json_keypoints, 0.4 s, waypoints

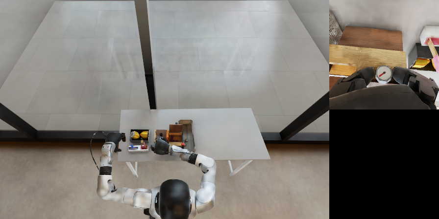R 335 81 122, 63 1 -78, -10 99 -7, 29, tips -20 80 124, -19 117 116, -53 60 56. L 295 307 169, -5 -18 -98, 98 -22 -1, 48, tips 4 54 129, 5 110 133, 42 40 59. Camera -97 22 1204, 53 4 -85, 5 -100 -1
{"right": {"points": [259.7, 79.4, 215.3, 337.8, 56.7, 123.8, 332.6, 105.4, 120.4], "thumb": [-20.5, 80.1, 124.0], "index": [-18.9, 117.0, 116.0], "middle": [-53.3, 59.9, 56.4]}, "left": {"points": [301.0, 327.8, 286.6, 328.3, 299.2, 168.3, 262.2, 314.2, 168.9], "thumb": [4.4, 53.9, 128.9], "index": [4.7, 110.4, 133.1], "middle": [42.3, 40.3, 58.5]}}

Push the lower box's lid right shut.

{"right": {"points": [252.1, 78.4, 228.8, 330.5, 50.8, 137.4, 324.4, 109.0, 133.4], "index": [-19.1, 117.7, 116.2]}, "left": {"points": [301.1, 328.0, 286.4, 331.3, 298.7, 168.1, 259.2, 315.0, 168.7], "thumb": [4.3, 54.5, 128.9], "index": [4.6, 109.7, 133.0], "middle": [42.3, 40.3, 58.4]}}
